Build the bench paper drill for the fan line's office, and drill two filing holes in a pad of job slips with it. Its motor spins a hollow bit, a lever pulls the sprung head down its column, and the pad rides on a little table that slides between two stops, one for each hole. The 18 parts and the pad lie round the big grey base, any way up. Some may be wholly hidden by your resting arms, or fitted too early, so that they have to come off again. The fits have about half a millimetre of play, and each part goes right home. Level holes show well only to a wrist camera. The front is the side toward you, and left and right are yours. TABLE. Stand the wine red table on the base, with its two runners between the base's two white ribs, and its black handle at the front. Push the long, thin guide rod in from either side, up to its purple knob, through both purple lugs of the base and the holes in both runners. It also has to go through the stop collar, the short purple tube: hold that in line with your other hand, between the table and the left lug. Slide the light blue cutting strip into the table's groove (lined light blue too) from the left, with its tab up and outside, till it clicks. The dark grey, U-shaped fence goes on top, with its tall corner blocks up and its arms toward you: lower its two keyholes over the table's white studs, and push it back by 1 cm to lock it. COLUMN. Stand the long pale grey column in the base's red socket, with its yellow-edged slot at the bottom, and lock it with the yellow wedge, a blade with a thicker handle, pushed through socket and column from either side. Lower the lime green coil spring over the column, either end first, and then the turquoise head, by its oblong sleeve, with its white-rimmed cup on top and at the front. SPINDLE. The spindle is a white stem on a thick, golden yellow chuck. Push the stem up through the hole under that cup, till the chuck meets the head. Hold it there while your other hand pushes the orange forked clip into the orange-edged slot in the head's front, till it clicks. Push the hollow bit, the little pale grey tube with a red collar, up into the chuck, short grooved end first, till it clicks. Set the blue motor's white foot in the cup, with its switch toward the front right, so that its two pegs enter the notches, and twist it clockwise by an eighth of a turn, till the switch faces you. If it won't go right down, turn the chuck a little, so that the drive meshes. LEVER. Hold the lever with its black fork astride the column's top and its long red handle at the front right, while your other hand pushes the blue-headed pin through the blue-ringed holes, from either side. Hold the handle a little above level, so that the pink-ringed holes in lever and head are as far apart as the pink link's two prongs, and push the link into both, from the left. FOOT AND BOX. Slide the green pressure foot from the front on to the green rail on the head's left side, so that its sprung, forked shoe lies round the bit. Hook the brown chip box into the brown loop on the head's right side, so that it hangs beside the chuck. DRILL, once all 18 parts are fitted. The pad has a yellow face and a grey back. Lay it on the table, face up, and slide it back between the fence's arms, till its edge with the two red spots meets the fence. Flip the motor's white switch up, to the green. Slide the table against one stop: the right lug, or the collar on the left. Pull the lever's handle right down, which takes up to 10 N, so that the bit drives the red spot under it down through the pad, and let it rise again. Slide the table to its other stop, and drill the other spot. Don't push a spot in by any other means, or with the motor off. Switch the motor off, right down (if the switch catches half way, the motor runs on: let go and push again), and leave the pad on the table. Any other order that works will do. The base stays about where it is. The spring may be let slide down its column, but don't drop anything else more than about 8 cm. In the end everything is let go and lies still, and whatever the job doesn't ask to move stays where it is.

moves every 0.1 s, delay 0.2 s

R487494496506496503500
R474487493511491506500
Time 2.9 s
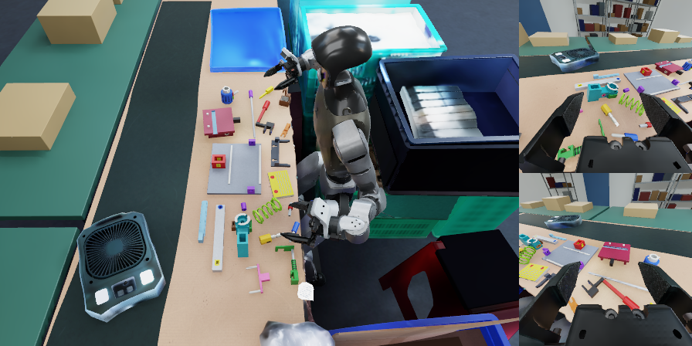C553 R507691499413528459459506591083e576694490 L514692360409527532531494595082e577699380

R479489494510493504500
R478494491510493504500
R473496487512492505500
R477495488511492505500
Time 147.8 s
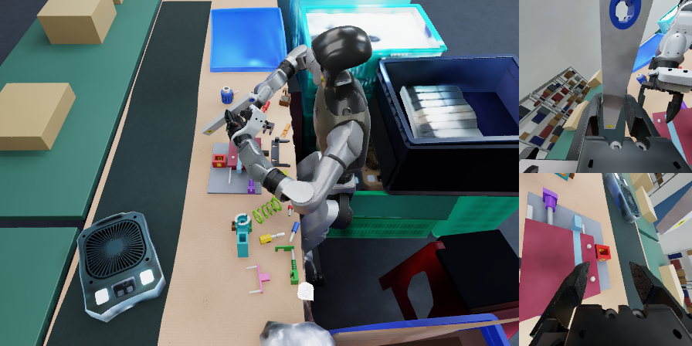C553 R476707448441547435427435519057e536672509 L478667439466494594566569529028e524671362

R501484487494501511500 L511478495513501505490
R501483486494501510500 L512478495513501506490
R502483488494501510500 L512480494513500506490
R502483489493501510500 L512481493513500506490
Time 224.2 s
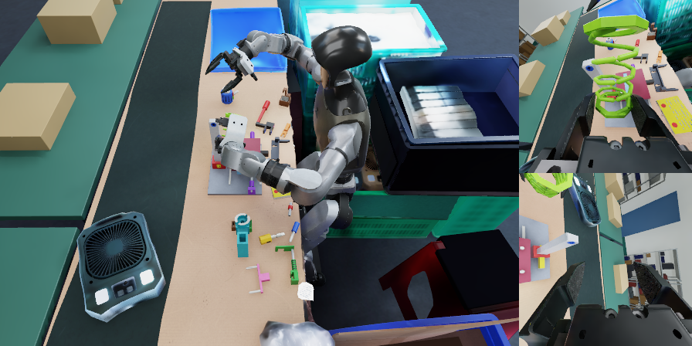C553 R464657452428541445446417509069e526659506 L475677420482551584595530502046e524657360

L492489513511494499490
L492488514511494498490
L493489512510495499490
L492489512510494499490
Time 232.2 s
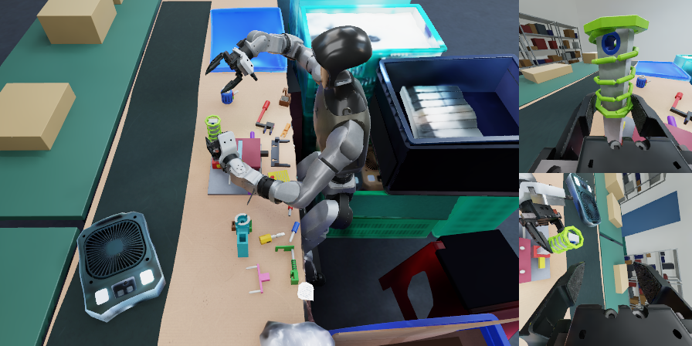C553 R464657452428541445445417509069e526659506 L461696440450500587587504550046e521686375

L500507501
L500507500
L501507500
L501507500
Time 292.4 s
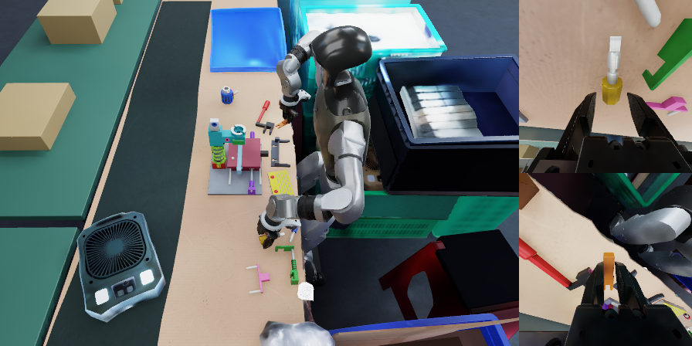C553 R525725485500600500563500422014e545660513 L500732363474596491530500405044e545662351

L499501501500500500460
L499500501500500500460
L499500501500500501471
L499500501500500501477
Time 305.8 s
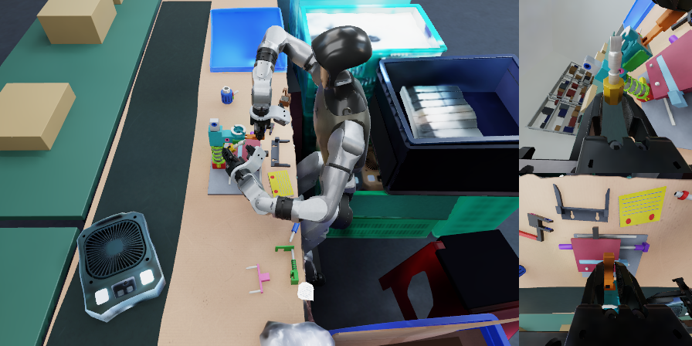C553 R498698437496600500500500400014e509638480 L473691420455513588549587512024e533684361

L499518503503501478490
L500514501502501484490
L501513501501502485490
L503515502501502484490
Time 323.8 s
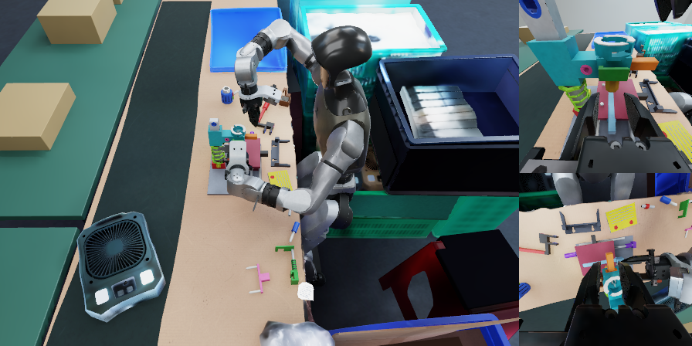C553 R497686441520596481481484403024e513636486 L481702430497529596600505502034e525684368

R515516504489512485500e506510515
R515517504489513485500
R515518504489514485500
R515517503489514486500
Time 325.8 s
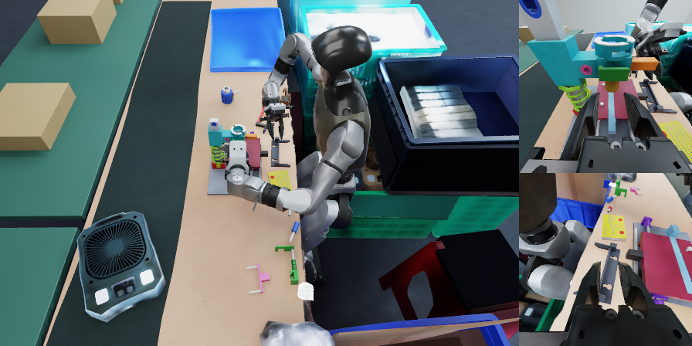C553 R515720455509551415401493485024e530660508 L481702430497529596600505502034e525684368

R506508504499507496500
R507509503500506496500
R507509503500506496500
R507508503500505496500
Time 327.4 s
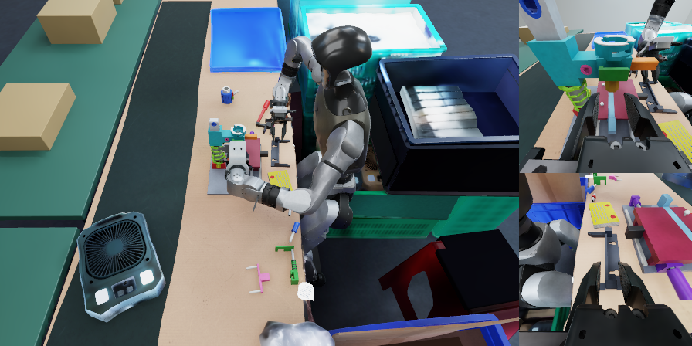C553 R516726459494551414400500506024e532663509 L481702430497529596600505502034e525684368

R502500500
hold
hold
hold
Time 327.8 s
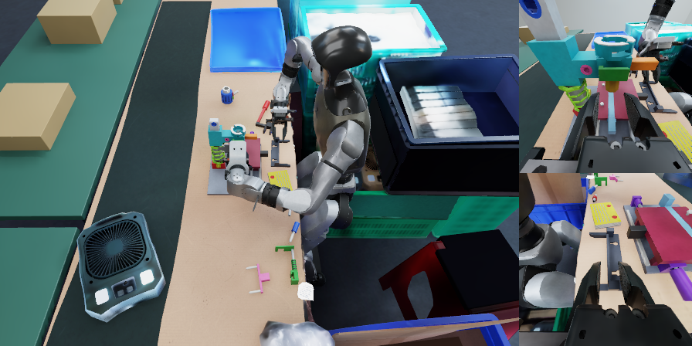C553 R517726459495551414400500506024e532664509 L481702430497529596600505502034e525684368

R499505491
R499510482499499500500
R500511480
R498509484
R497508488
R498508486
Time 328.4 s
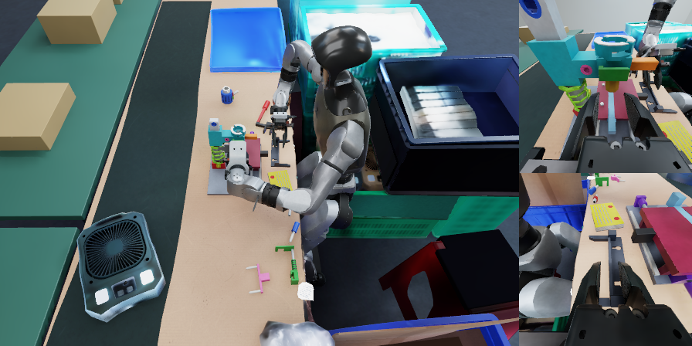C553 R517729453496550414400501506024e530667507 L481702430497529596600505502034e525684368

R499505491
R499502495
hold
R499499498
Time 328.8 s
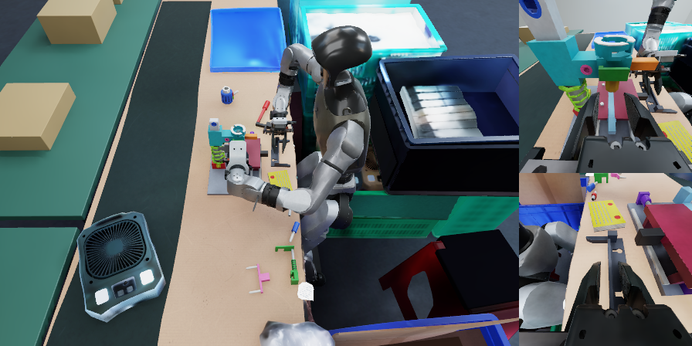C553 R516731450496551414400501506024e529669506 L481702430497529596600505502034e525684368

R500499498500500501476
R499499498500500501476
R499499499500500501489
hold
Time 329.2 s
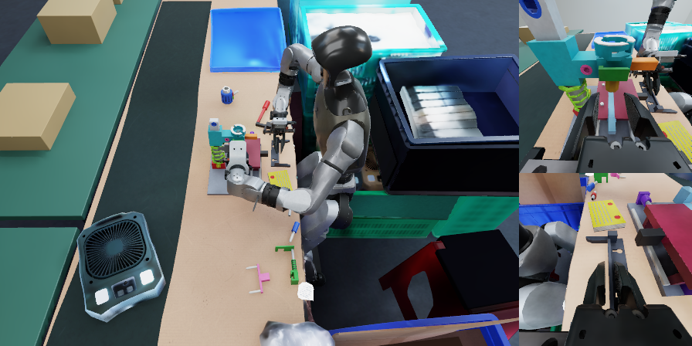C553 R517731449495551414400501506004e529669506 L481702430497529596600505502034e525684368

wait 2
R500495504
R500489508
R501485510
R503485509
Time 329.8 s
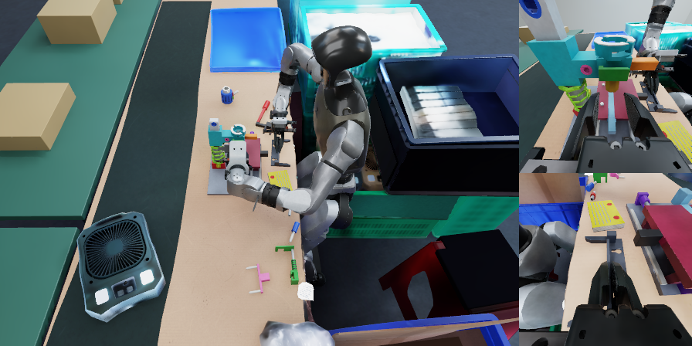C553 R516730451494551414400499507005e529667507 L481702430497529596600505502034e525684368

R503491505
R502496501
R501498499
hold
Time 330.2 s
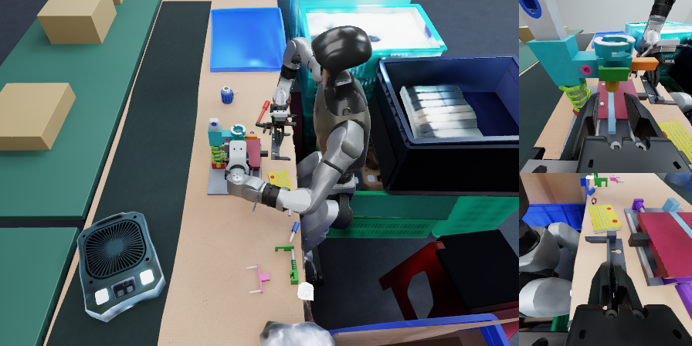C553 R516726453495551414400499505005e531664508 L481702430497529596600505502034e525684368

hold
hold
hold
hold
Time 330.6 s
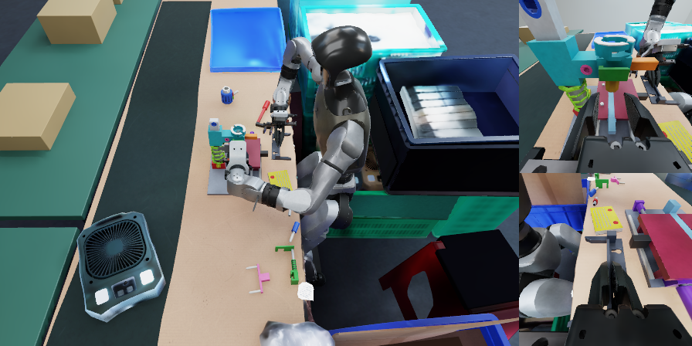C553 R517726453495551414400499505005e531664508 L481702430497529596600505502034e525684368

hold
hold
R505496499 L499502496499499500508
R509493498 L498505492497497499508
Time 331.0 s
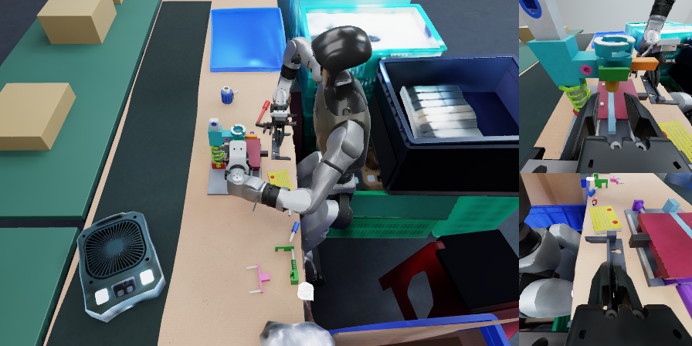C553 R516726453495551414400500506005e531663509 L481702430497529596600505502034e525684368

R513491498 L498507488496496499500
R516491497500497500496 L498508488495495498500
R515491497 L499507490496496499500
R505493495 L498506492496497499518
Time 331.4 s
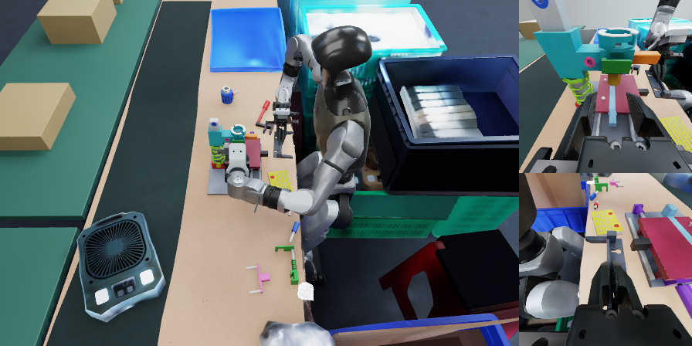C553 R519723453494550414400500507005e533661509 L480704427493533594600504506042e526684366

R496494494 L498507493496497499518
R490495494501498500496 L498507493496496499510
R487494493 L498508493496496499500
R486495494 L499508494496497498500
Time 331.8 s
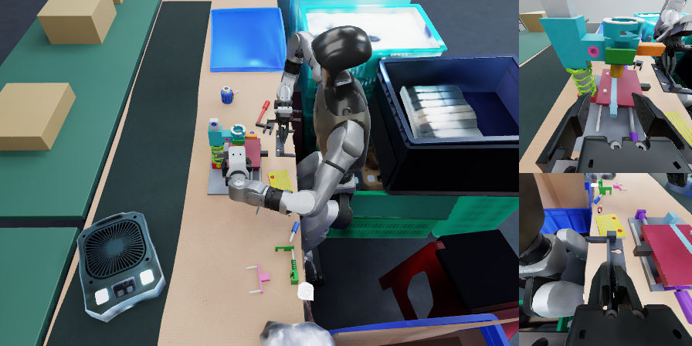C553 R519720452496551414400499504005e533659510 L479706424489537592599503510060e527683365

R486495493500499499496 L498508494496497498500
R488495493 L499508494496497499500
R486496494 L499508494496497499510
R485497495 L499508494496497499510
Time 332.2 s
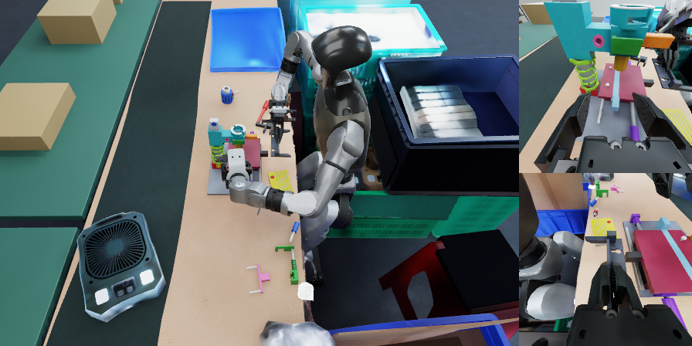C553 R514718450497551414400500503005e532658509 L478708422486541590599501514060e528682364

R482498495500499501496 L499509493495497499505
R481498495 L499509493495497499500
R481498495 L499509493495497499500
R481497495 L499509494496497498500
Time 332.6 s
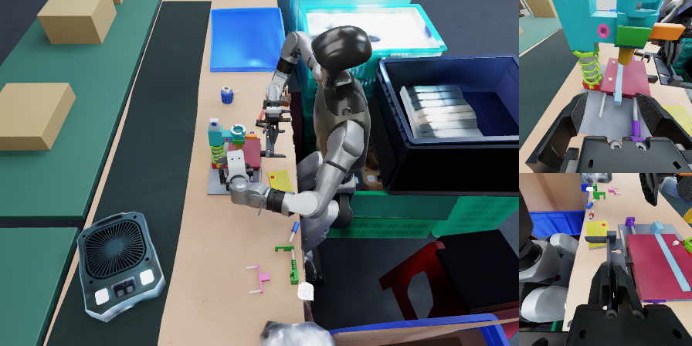C553 R509717448498551414400500502005e529658508 L477710420484545588598501518069e528682363

R482497496500500500496 L499509494496497498500
R482498496 L500507496497498499500
R481498496e494507497 L501505497
R480498495500500502496e494508496 L501503498
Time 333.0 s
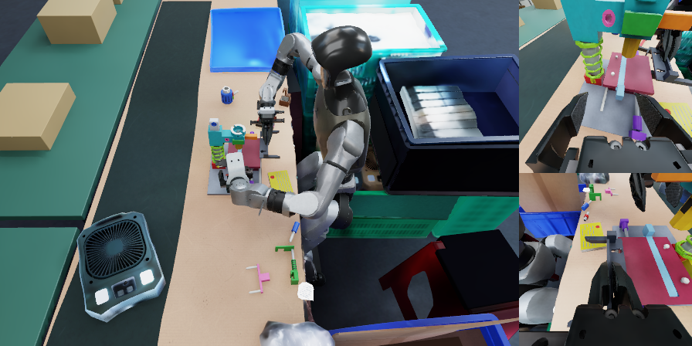C553 R504717447499551414400501502005e526659506 L477712418481548586598500521069e529682363

R478497495 L501502499
R477497495 L501502499
R478497496499500502496 L501502499
R480496496 L501502499
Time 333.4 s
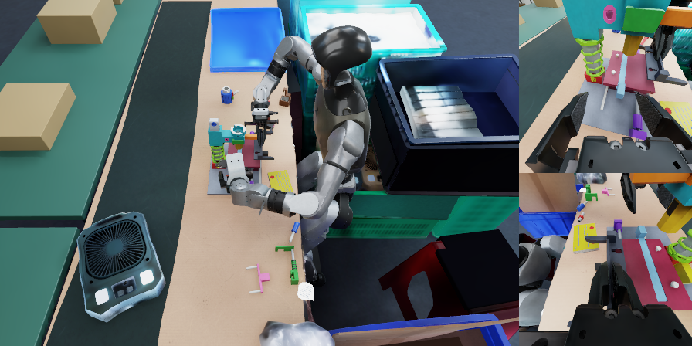C553 R499717445500551414400501501005e524661505 L477712418481549585598500521069e529681363

R480496496
R479496496
R480497496
R480497497
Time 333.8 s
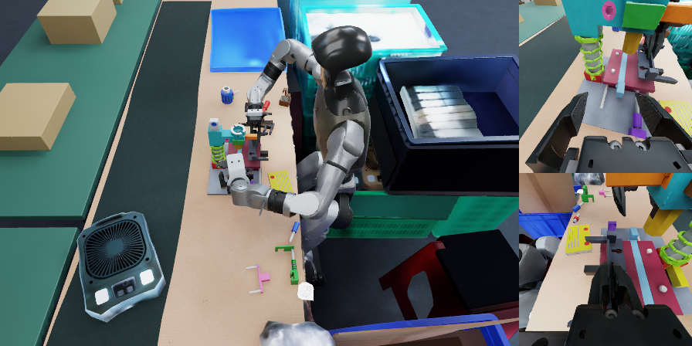C553 R495717444501551414400501500005e522663503 L477713418481549585598501521069e529682363

R482497496
R483496496
R484496497500500502496
R484495497
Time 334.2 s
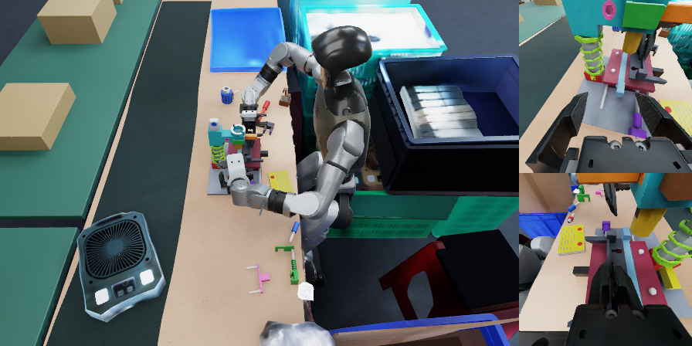C553 R491717443501551414400502500005e520664501 L477713418481549585598500521069e529682363

R485495497
R488495497
R489495497
R489495497
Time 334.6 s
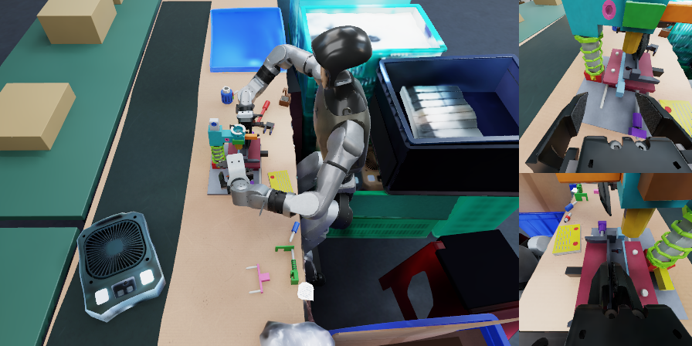C553 R488718443501551414400502500005e518665499 L477713418481549585598500521069e529682363

R488495497
R487495497
R487495497
R487495496
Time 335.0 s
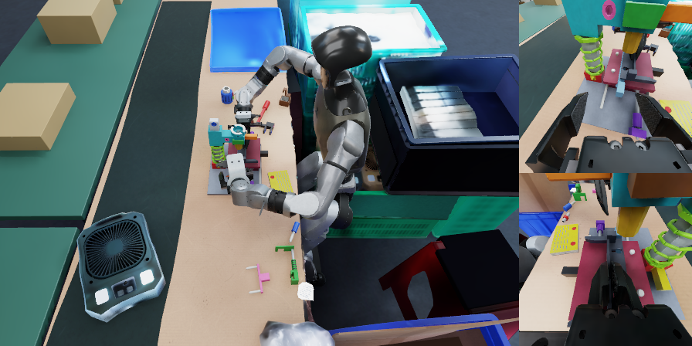C553 R487718443501551414400502499005e517666499 L477713418481549585598501521069e529682363

R487495496
R487494497
R487494497
R487494497
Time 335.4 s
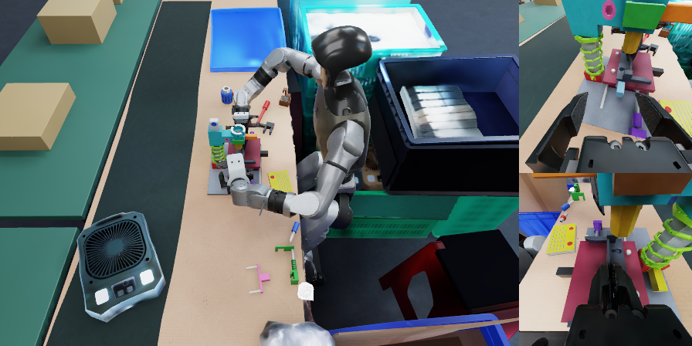C553 R484718443502551414400502499005e516667497 L477713418481549585598501521069e529682363

R488494497
R489494497
R490494497
R491494497499501502496
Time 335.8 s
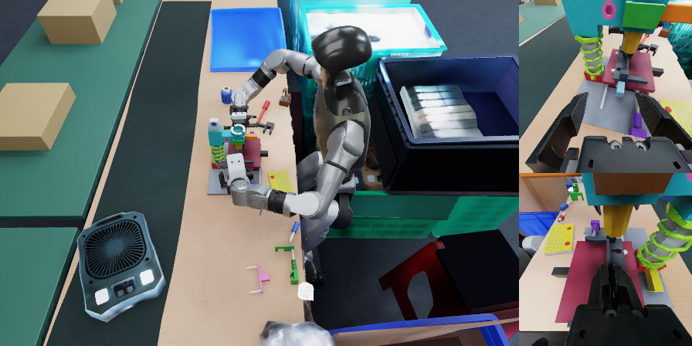C553 R483718443502551414400502499005e515667496 L477713418481549585598501521069e529682363

R492494498499501503496
R492494498499502503496
R492494498499502503496
R495496498
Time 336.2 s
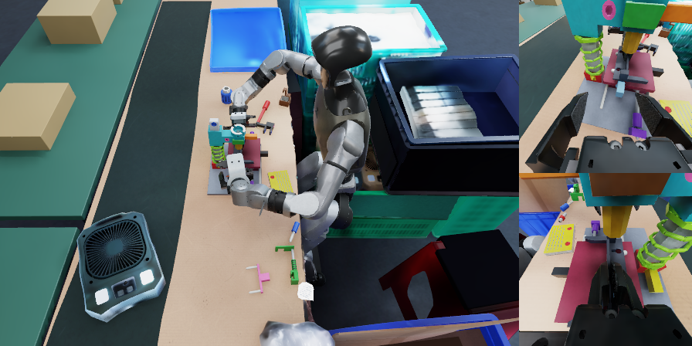C553 R482718442502551414400502499005e515668496 L477713418481549585598501521069e529682363

R497497499
R498499499
hold
hold
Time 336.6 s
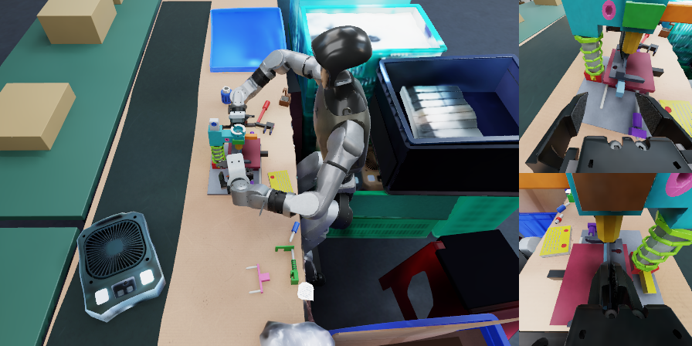C553 R481717442500551414400500500005e515667496 L477713418481549585598501521069e529682363

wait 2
R500500500
R499501501
R499501501
hold
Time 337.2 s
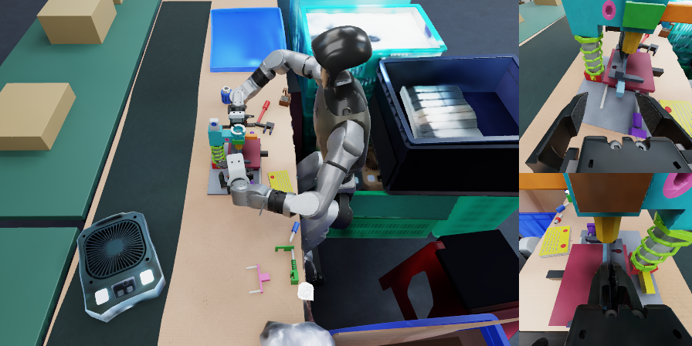C553 R481717442500551414400500500005e515667496 L477713418481549585598501521069e529682363

hold
hold
R500501500
R500502500
R500504500
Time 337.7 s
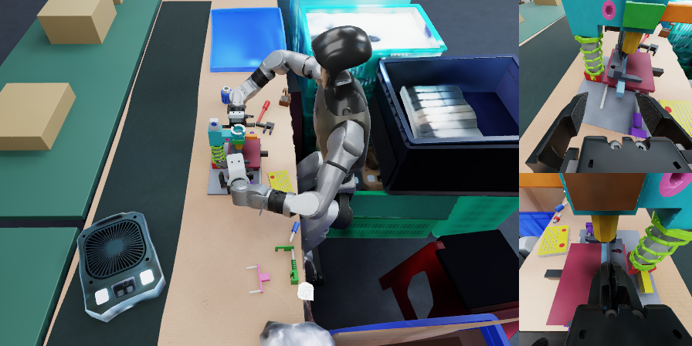C553 R480717442499551414400499500005e515668495 L477713418481549585598501521069e529682363

R500506501
R500505500
R500505501
R500506501
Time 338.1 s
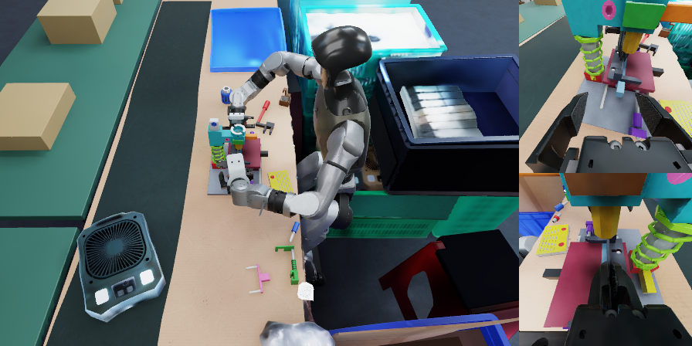C553 R480718442499551414400500501005e515669495 L477713418481549585598501521069e529682363

R500507501
R500504500
hold
hold
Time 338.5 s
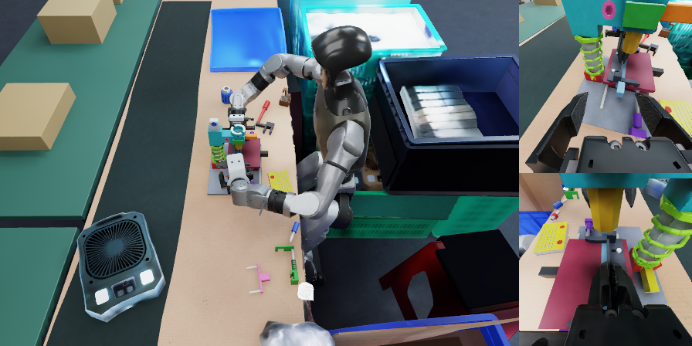C553 R480720442500550413400500500005e515670494 L477713418481549585598501521069e529682363

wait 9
R497501501
R495501501
R493500501
R491500501
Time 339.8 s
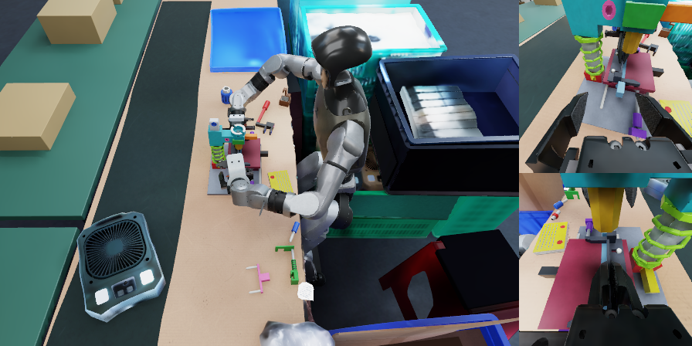C553 R480720442501550414400499499005e514671494 L477713418481549585598501521069e529682363

R490500502
R488500502500503500496
R489500502500504500496
R491500502500504501496
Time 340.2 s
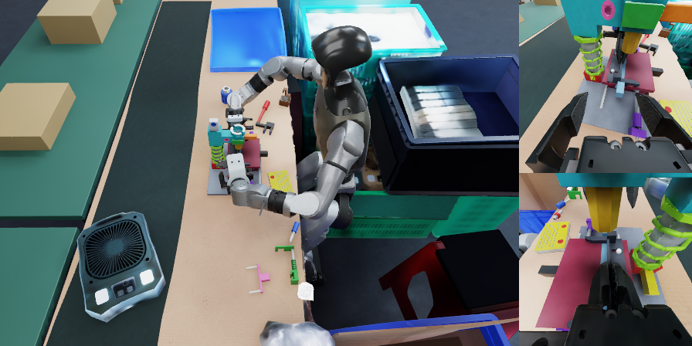C553 R479720441504550414400500496004e513672492 L477713418481549585598501521069e529682363

R493500502500504501496
R493500502500504501496
R493500502500504501496
R493500502500504501496
R493500502500504501496
R493500502500504501496
R493500502500504501496
R493500502500504501496
R493500502500504501496
R493500502500504501496
R493500502500504500496
R491498503500505502496
R490496503500507503496
R490496503500506503496
R497497502
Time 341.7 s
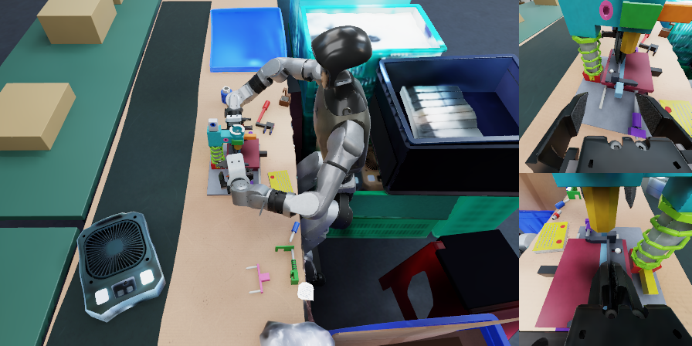C553 R477720442499550413400499501005e513672492 L477713418481549585598501521069e529682363

R496497501
R496497501
R496497501
R497498501500500500496
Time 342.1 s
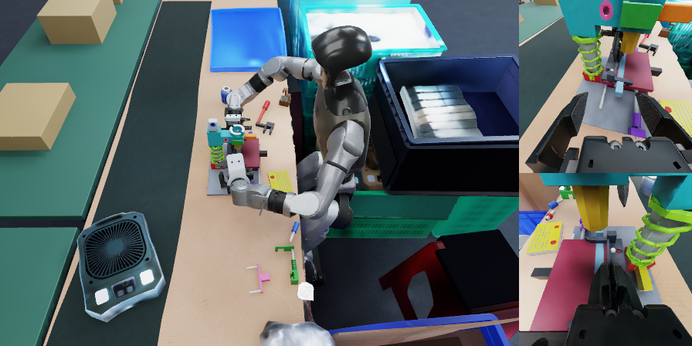C553 R477720442498550414400499502005e513672492 L477713418481549585598501521069e529682363

R497498501
R497498501
R497498501
R497498501
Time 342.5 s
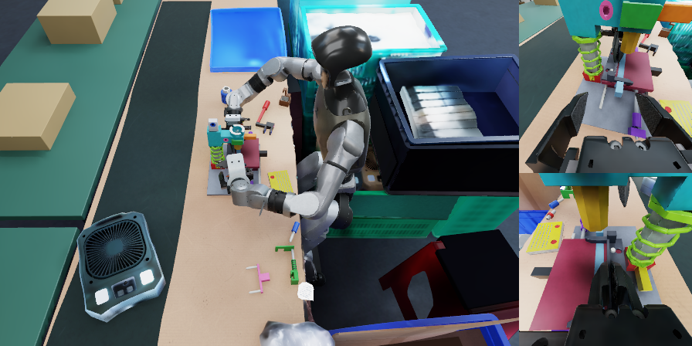C553 R477720442499551414400499501005e513672492 L477713418481549585598501521069e529682363

R498498501
R498498500
R498498500
R498499500
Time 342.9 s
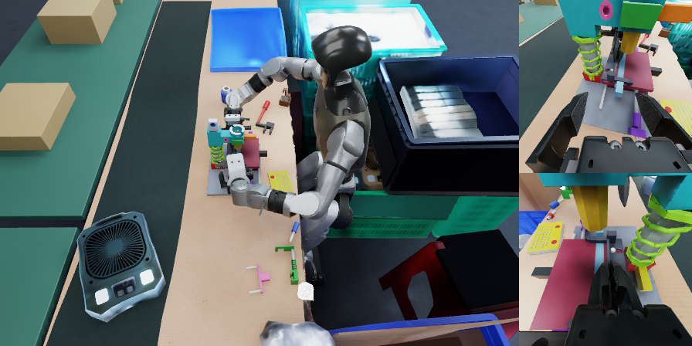C553 R477720442499551414400500501005e513672492 L477713418481549585598501521069e529682363

R498499500
R498499500
R498499500
R498499500
R498499500
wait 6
R501501499500498500496
R502502499500497499496
R502502499
R502502499
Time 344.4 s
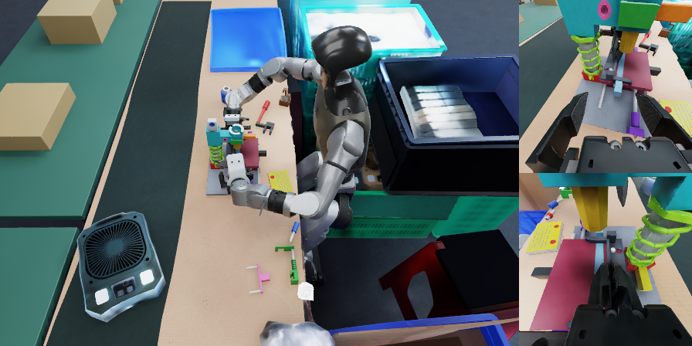C553 R476720442500551414400500500004e513672491 L477713418481549585598501521069e529682363

R503502499500499499514
R503502499500499499511
R504502499500499499507
R507504499501497498500
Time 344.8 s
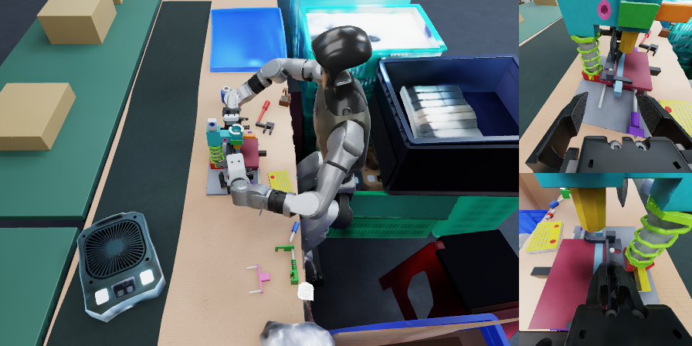C553 R475720442498550413400498501015e513673491 L477713418481549585598501521069e529682363

R507504499501497498500
R507504499501498498500
R506500505
R505497510
R503495513
R501496508
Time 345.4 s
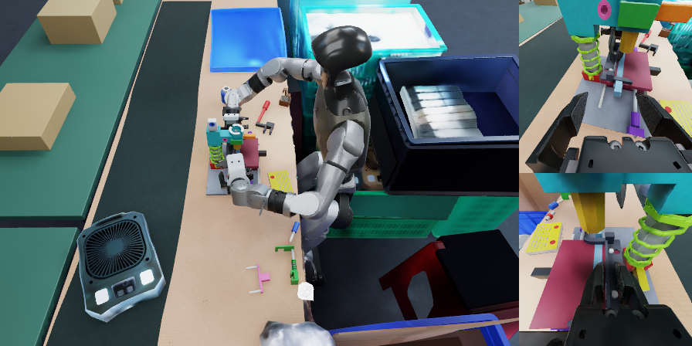C553 R476719443499550414400499501015e513672491 L477713418481549585598501521069e529682363

R501496506
R500495505
R500494506
R499495505
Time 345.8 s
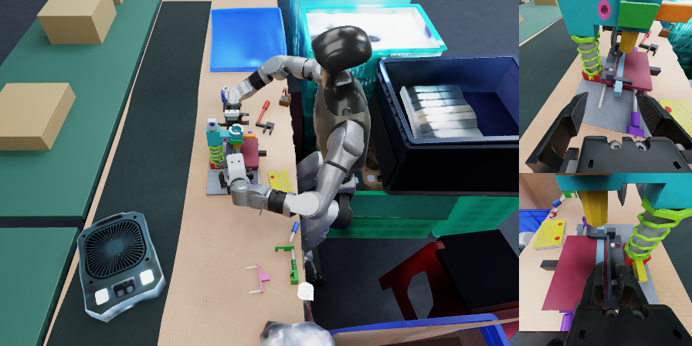C553 R476718447500551414400500500015e514671493 L477713418481549585598501521069e529682363

R499495505
R499495505
R499495506
R499497504
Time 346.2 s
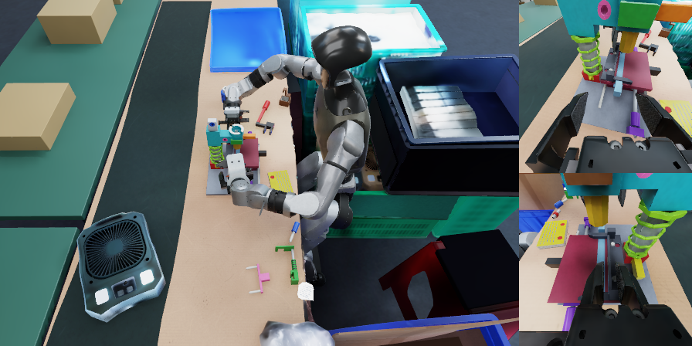C553 R477717449501551414400500499015e514670494 L477713418481549585598501521069e529682363

R499498502
R499498500
R499498500
hold
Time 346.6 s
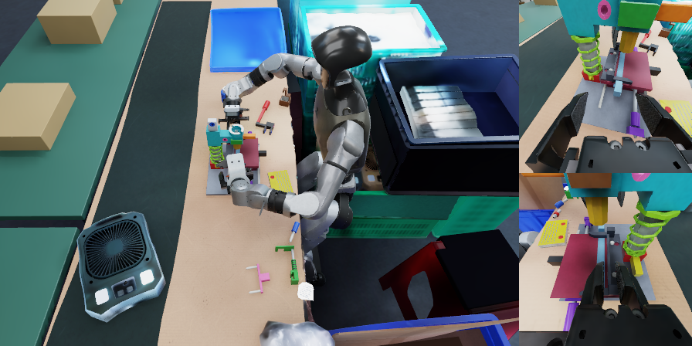C553 R477716450500551414400500499015e515670494 L477713418481549585598501521069e529682363

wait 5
R502482507500497502500
R504464513501494504500
R509453512501488508500
R515455507501483509500
